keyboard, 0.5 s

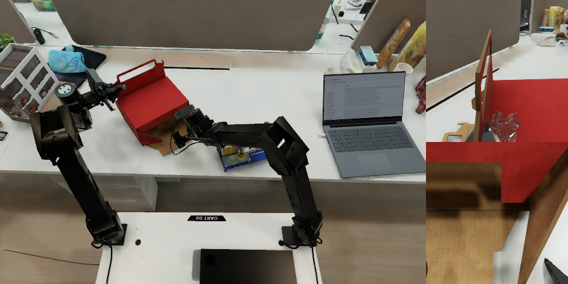R -85 830 567, -40 70 59, 81 -2 58, 89. L -327 692 670, 80 1 60, 60 4 -80, 3. Camera 869, 1 85 53, 100 -2 0

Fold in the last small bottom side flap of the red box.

R> a28 s9 q9 L> x3
